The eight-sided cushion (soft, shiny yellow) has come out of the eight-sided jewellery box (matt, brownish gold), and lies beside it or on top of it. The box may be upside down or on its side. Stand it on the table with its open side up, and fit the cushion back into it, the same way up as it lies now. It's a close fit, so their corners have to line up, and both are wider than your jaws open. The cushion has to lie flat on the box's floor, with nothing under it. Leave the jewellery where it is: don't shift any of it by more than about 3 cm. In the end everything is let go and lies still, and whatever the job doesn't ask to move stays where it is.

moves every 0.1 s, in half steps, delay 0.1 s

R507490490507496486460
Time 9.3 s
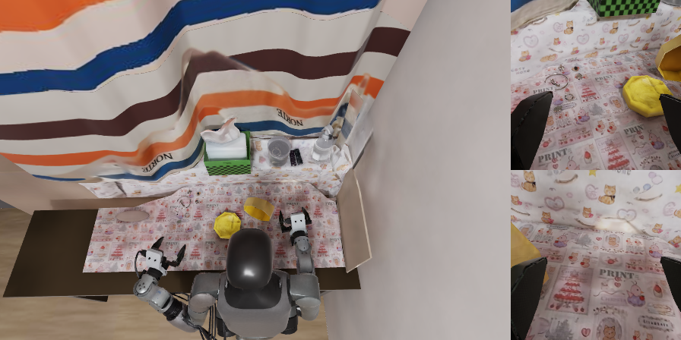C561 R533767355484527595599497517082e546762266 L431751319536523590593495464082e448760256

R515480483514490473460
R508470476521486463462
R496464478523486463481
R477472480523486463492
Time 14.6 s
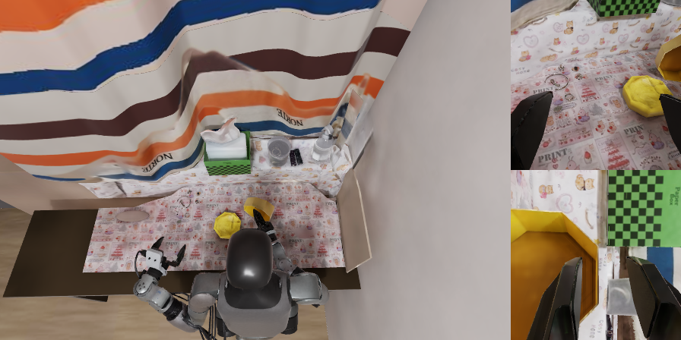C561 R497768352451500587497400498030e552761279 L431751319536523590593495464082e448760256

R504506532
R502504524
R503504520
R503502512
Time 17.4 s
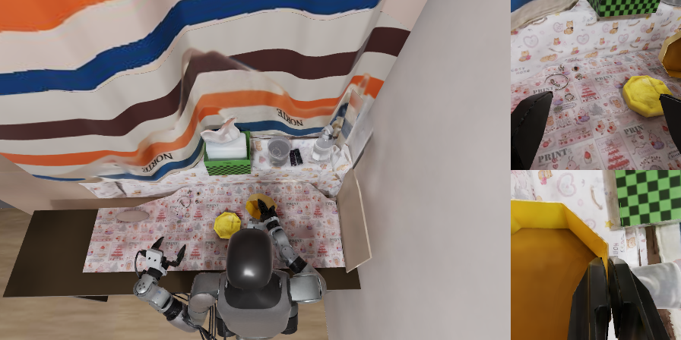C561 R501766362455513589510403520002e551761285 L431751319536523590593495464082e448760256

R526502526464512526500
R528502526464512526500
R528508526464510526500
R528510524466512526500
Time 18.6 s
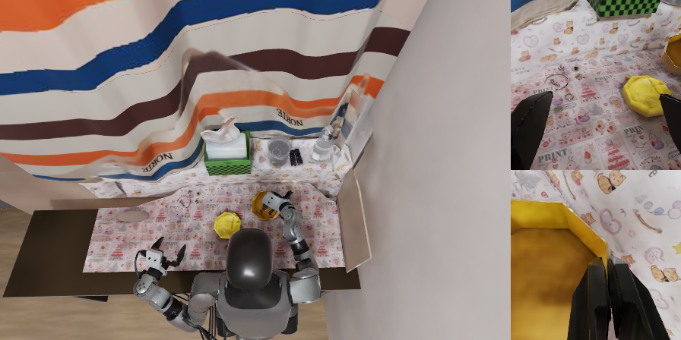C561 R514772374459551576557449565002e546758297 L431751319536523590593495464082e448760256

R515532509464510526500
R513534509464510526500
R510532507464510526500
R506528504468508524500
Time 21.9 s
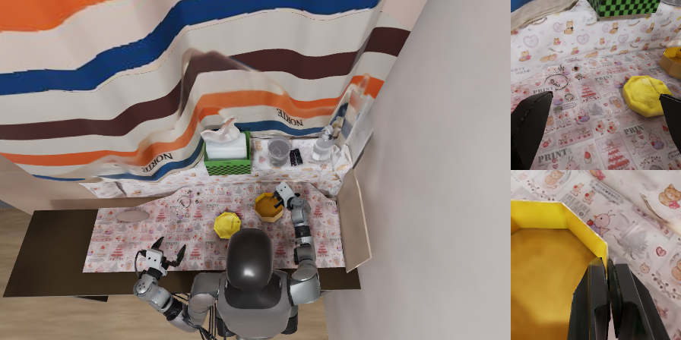C561 R520785376451567556575499566002e544753306 L431751319536523590593495464082e448760256

R498496502
R498496502
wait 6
R500506498
R500512498
R502518498502500502500
R502522496500500504500
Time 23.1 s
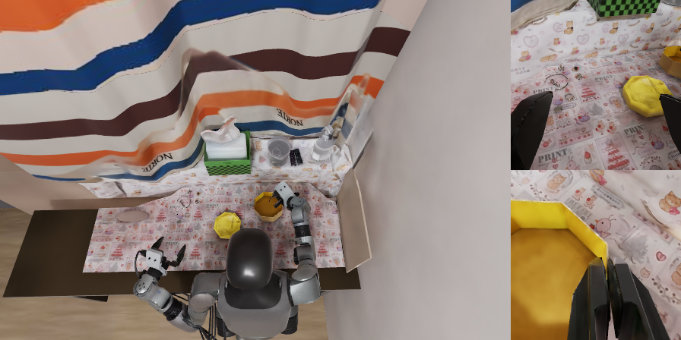C561 R519784377450566556574499567002e544752307 L431751319536523590593495464082e448760256

R500516498
R500510498
R500506498
R500504498
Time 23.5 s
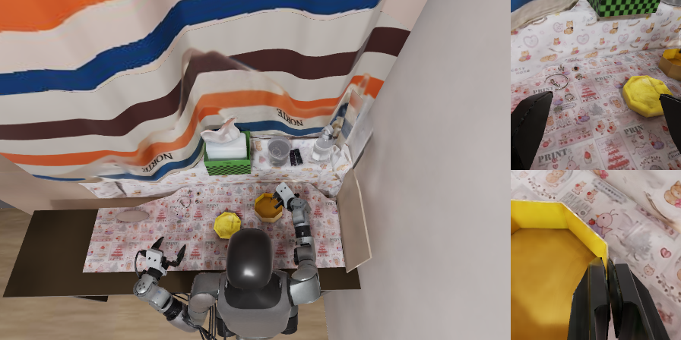C561 R519787376449565556574500567002e545753306 L431751319536523590593495464082e448760256

R500504498
R500504498
R500504498
R500504498
R500504498
R500504498
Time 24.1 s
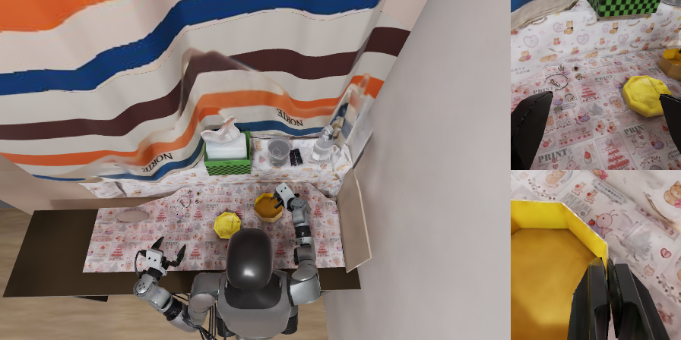C561 R519786377449565556574500567002e544753306 L431751319536523590593495464082e448760256

R500504498
R500504498
R500504498
R500504498498500500520 L500500500500500500460
R500502498500500500520 L500500500500500500460
R502496498500500500514 L500500500500500500460
R502488500 L500500500500500500460e496486478
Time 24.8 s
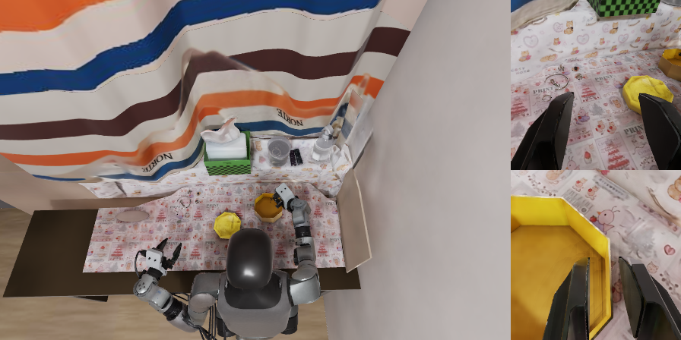C561 R519788376449565556574501567020e544753306 L431751319536523590593495464043e448760256

R504476500 L500500500500500500463e496482472
R506468498 L502498500502502500479
R508462497 L502496504
R508462495
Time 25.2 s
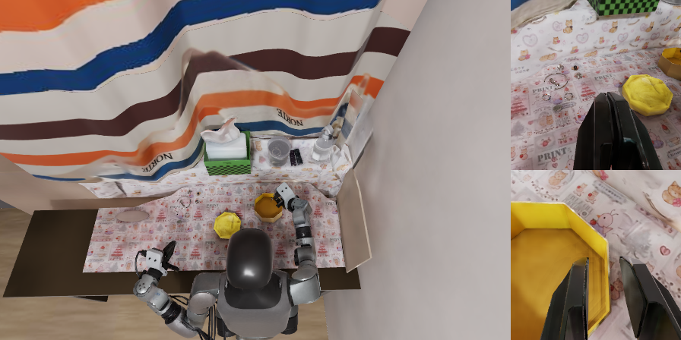C561 R520784376448565556575502567021e545753305 L431751319536524590593495464000e448758252

R508472497 Le495488484
R503474492502500498494 L506502506e497488486
R495474490502500498494 L511502513
R491468487502500496489 L515502521
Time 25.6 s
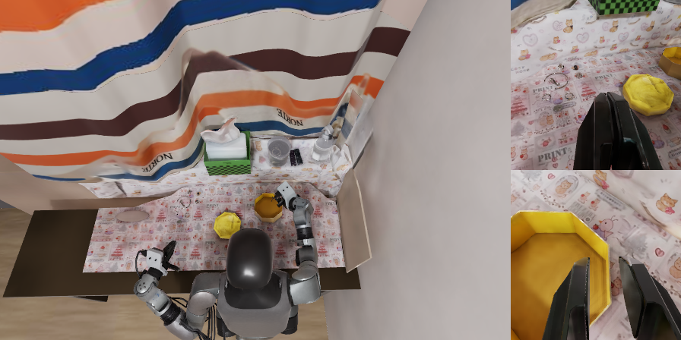C561 R520780374448564556574502567018e546753305 L431751320536524590593495464000e447757251

R489466487502500496490 L517502521
R489468485502500496492 L517506521
R489470485500500498495 L515506519
R493478489 L509504513
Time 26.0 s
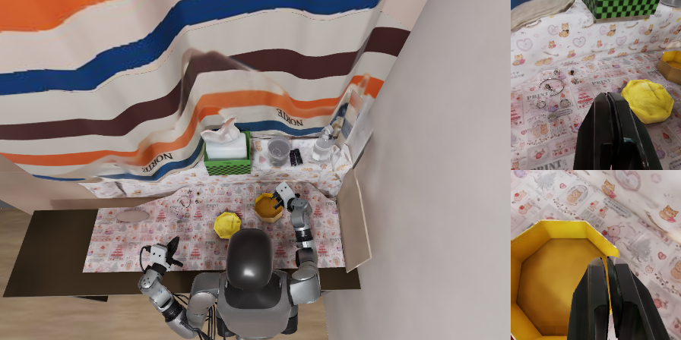C561 R518775372448564556575502567001e546754304 L434752323537523590593495463000e447758252

R491484487 L511510513498502500500
R485484485504498498500 L513516517496504502500
R481486481 L515518521496506504500
R479486479 L515518521496506506500
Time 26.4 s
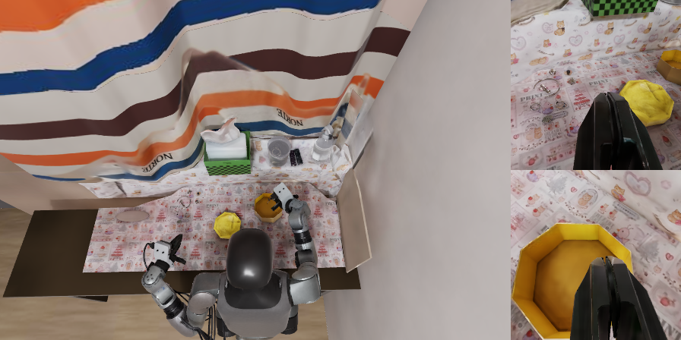C561 R515773369448564556574502567000e546754304 L436754326538524589592494462000e447759254

R479486481 L515518521498506504500
R479486481502498498500 L515520521498506504500
R479490479 L513520521496510506500e486496505
R479494479504496498500 L513522521493514508500e476492506
